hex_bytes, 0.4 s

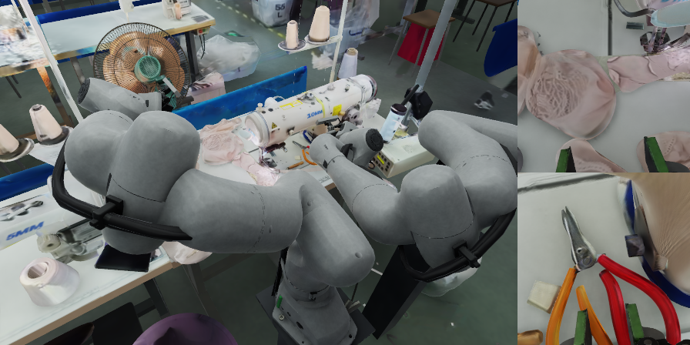R 222 846 960, -33 71 63, 88 0 47, 30. L -237 664 871, 56 69 45, 63 -1 -77, 56. Camera 877, 0 70 71, 100 0 0

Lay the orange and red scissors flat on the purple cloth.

70D4CB40C95B6B1664FF8968D6F8546DC8339187AA
